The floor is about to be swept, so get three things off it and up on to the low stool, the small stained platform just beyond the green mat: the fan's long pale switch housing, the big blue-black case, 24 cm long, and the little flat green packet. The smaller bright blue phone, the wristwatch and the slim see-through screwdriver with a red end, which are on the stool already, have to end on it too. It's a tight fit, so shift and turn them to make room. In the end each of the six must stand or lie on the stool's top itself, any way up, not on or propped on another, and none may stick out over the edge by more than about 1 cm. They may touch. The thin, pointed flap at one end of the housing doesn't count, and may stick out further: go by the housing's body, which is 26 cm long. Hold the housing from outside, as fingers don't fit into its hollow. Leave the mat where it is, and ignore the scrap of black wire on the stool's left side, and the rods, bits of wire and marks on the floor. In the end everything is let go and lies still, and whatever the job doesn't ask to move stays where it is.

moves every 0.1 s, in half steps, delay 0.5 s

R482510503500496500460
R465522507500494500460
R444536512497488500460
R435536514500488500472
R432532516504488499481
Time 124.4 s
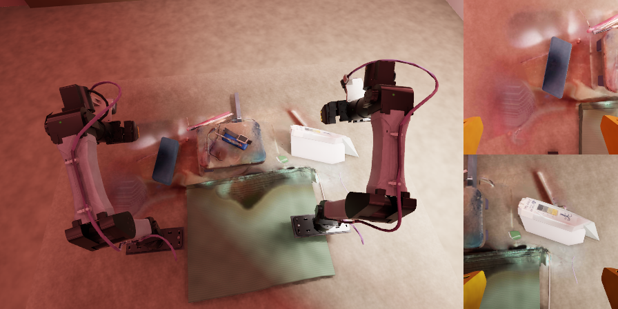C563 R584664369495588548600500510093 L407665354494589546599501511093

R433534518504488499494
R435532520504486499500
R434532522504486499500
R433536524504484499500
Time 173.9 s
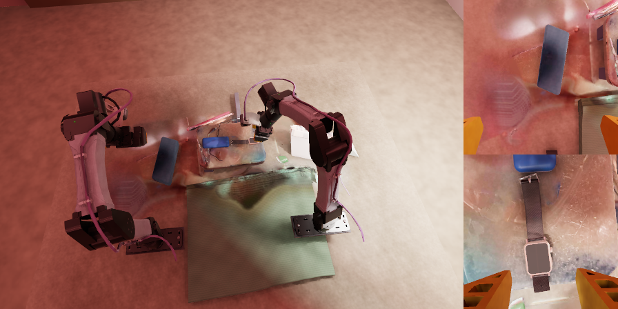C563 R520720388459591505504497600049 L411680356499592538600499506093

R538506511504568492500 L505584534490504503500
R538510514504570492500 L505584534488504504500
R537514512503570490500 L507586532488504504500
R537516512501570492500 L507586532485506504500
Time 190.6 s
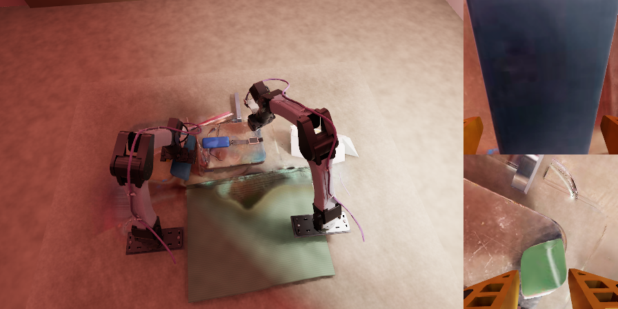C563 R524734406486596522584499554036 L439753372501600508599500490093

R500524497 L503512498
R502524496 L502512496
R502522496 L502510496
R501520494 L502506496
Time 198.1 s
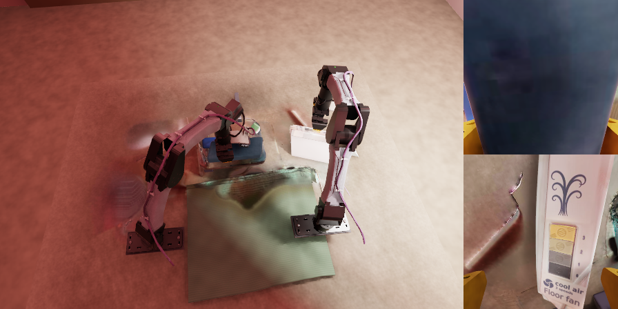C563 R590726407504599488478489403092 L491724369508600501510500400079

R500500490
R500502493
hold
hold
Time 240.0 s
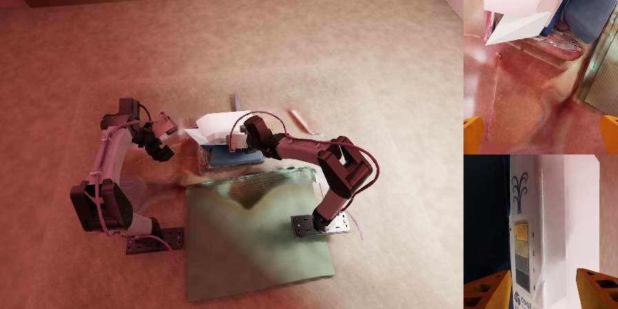C563 R506719382458570558494434575050 L438698363538588527557501418092

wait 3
R504502505
R507504510498498501500
R510506513
R504508512
R499512508
R493514508
R494516509
R494518509
R496520508
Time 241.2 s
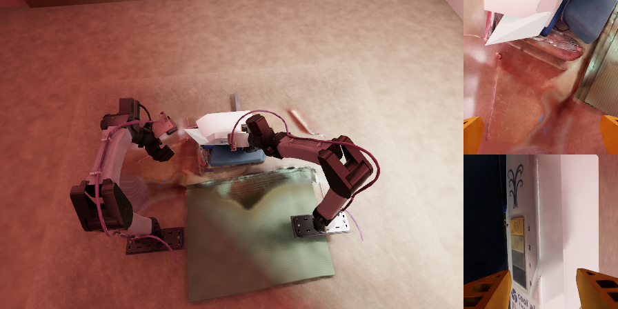C563 R508719384458570558495434575050 L438698363538588527557501418092

R495522506
R495522506
R496522505496498498491
R495520504496498498491
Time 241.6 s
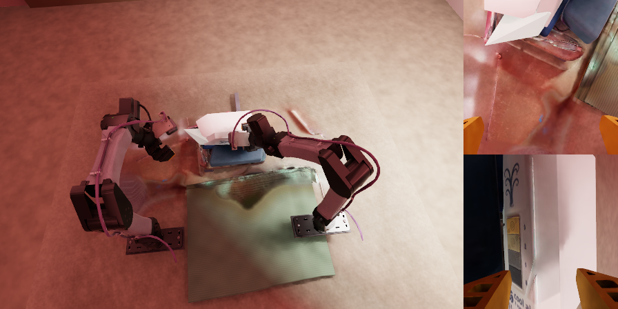C563 R507719385457569558495434575050 L438698363538588527557501418092

R495516504496498498495
R495504504
R494496505
R495492506
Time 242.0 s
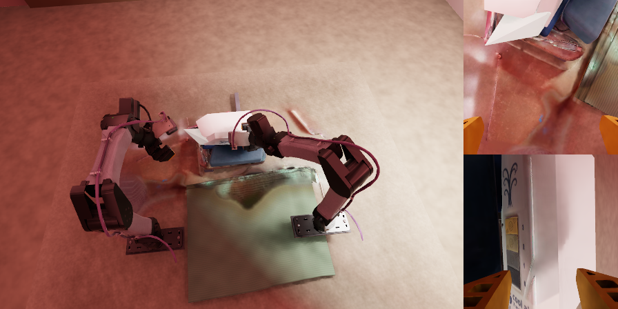C563 R507720385456569558494434575046 L438698363538588527557501418092

R496490505503500500495
R496490505503500500495
R496490505503502500493
R498490501501502502495
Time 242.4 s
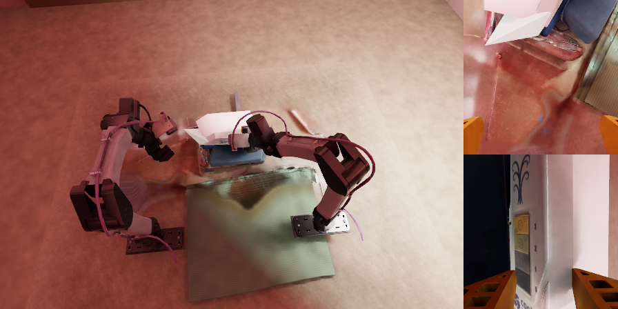C563 R507723384457571556493436576042 L438698363538588527557501418092

R500494500
hold
hold
hold
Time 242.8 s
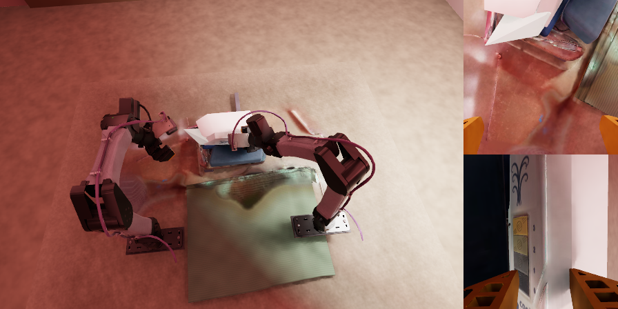C563 R507722385456570556493435576034 L438698363538588527557501418092

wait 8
R502498499500500500508
R502500499500500500508
R501500502500500500506
R501502502
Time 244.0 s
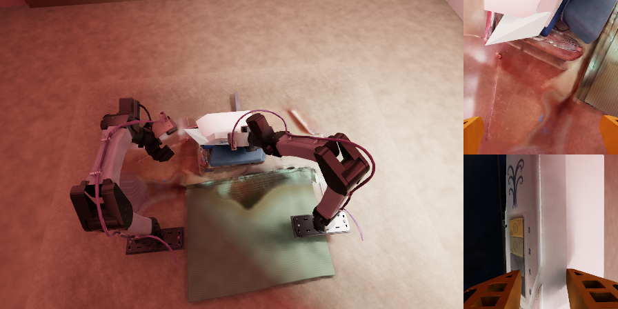C563 R507722385456570556493435576033 L438698363538588527557501418092

R500504503
R500504503
R500504503502500499495
R500504503502500499495
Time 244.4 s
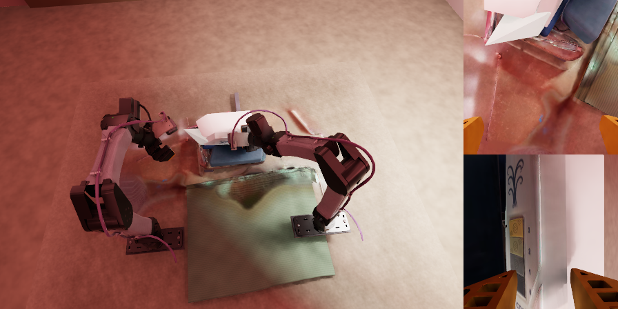C563 R507722385456570556494435576041 L438698363538588527557501418092

R500504503
R500504503
R500504503
R500504503
R500504503500500500494
R500504503500500500494
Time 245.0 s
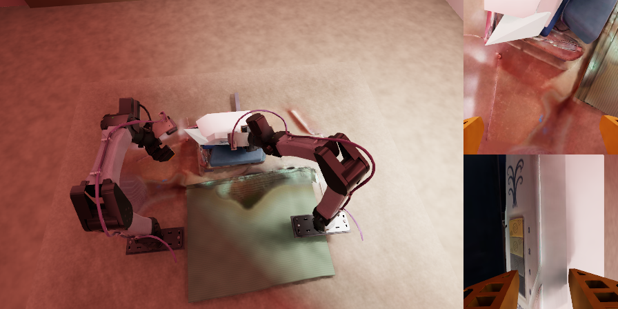C563 R507722385456570556494435576037 L438698363538588527557501418092

R500504503
hold
R500504503
R500504503
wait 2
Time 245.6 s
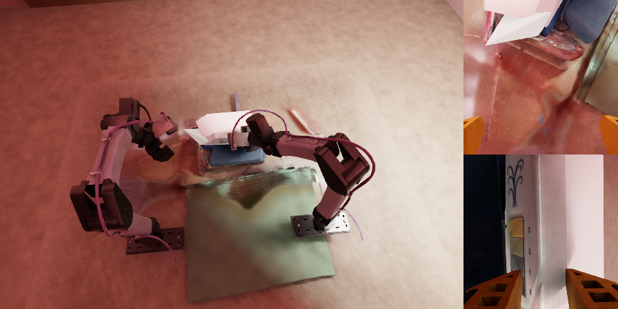C563 R507722385456570556494435576032 L438698363538588527557501418092

hold
hold
hold
hold
R500500500500498500493
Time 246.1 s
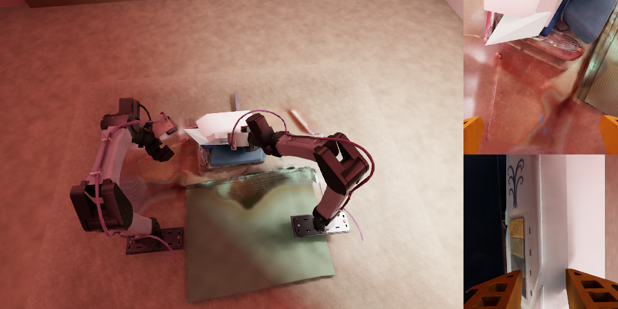C563 R507722385456570556494435576031 L438698363538588527557501418092

R500498497500498500493
hold
hold
hold
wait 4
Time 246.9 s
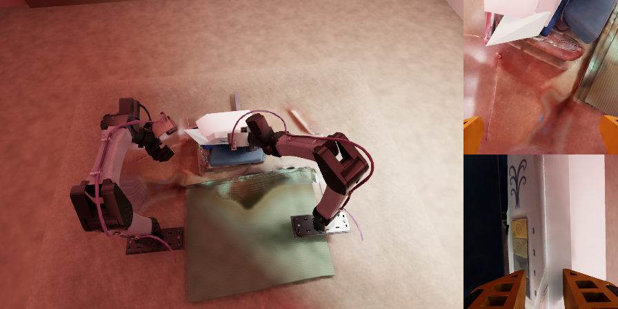C563 R507722385456570556493435576025 L438698363538588527557501418092

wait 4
R502500499500500500508
R502500499500500500508
R500502497500500500505
R498504497
R498506497
R498506497
R498506497
R498506497
R498506497
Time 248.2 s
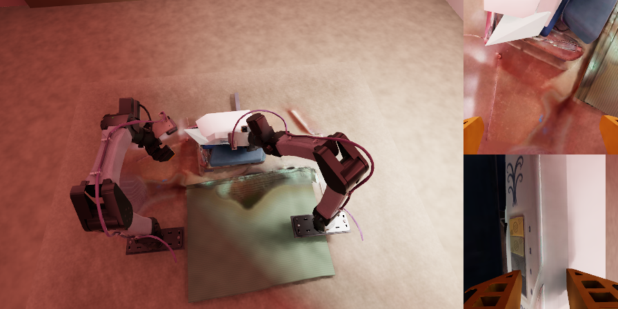C563 R507722386457570557494435576032 L438698363538588527557501418092

R498506497
R498506497
R499508496500500500492
R499508496499500498492
R499508496499500498495
R500508497
R502506499
R503506498
R503506498
R502506499
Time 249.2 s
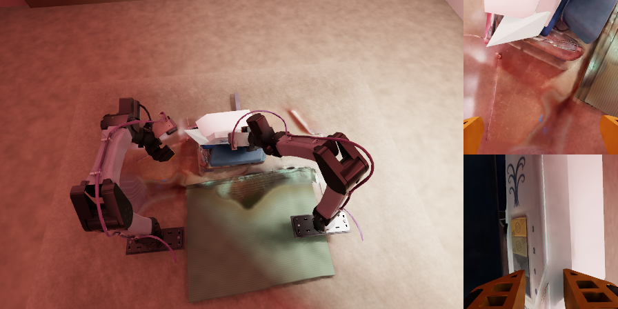C563 R507722386456570557494434575026 L438698363538588527557501418092

R502506499
R502506499
R500506497
R500506497
R502506499
R502506499
R500506497
R500506497
R502506499
R502506499
R502506499
R500506497
R500504497
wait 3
R502502499500500500495
R500502497500500500495
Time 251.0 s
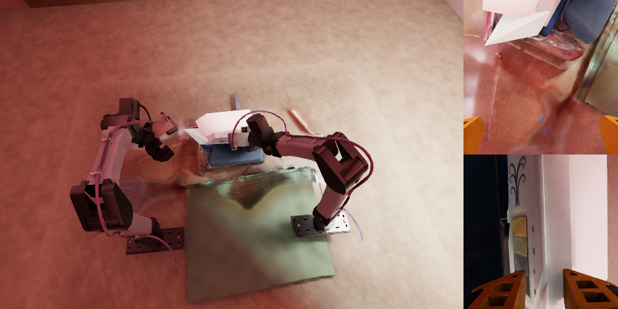C563 R507723386456570557494435575025 L438698363538588527557501418092

R500502497500500500495
R502502499499500498505
hold
R502500496497500500490
R502496496
R502496496
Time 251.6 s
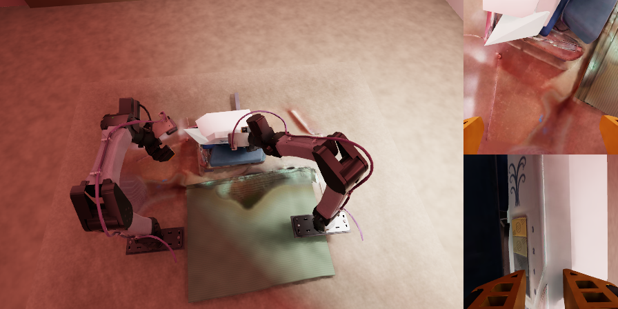C563 R507723386456570557494434575025 L438698363538588527557501418092

R502498496
R502498496
R502498496
R502498496
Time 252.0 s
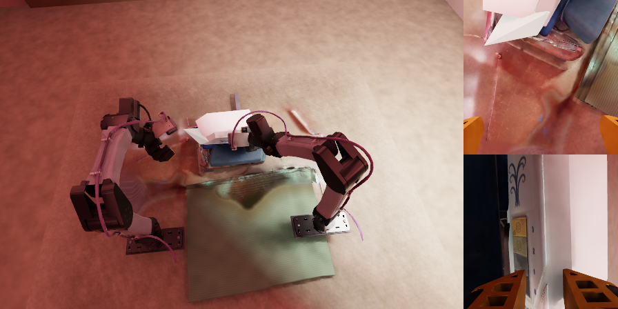C563 R507723386456570557494434575025 L438698363538588527557501418092

R502498496
R503498498
R503498498
R503498498
R502496499
R502496499
R502496499
R502496499
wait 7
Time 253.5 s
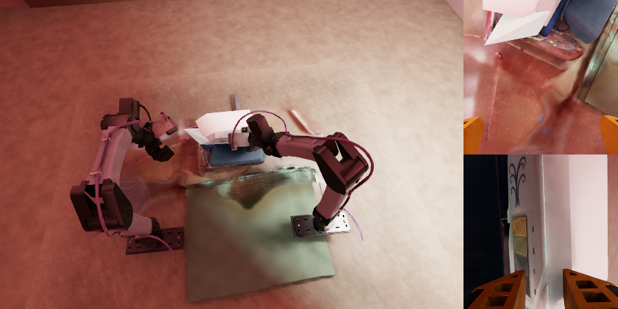C563 R507723386457570557494435576025 L438698363538588527557501418092

hold
hold
hold
hold
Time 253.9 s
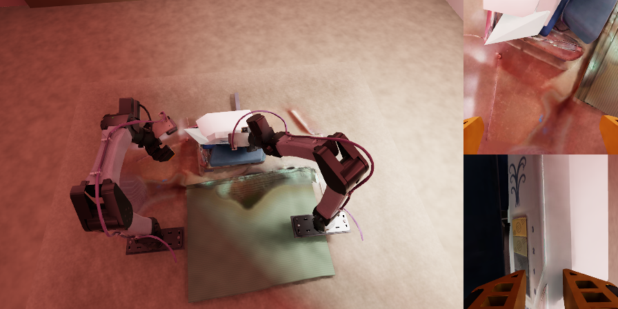C563 R507723386457570557494435576025 L438698363538588527557501418092

hold
R500494503
R500490503499498498490
R498486504496498498490
R498482504493498498490
R496478505489498498504
R493474508486498501500
R491474512482498503500
R489474516482498506500
R486478518479500506500
R485486516478500504500
